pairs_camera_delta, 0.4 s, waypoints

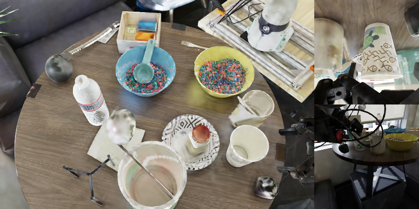R 279 106 590, -75 12 65, -26 84 -47, 88. Camera 679, 0 -47 -89

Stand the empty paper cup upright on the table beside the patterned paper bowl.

position x=+24 y=-11 z=-40 rotation rx=+1.1 ry=+1.5 rz=+0.1
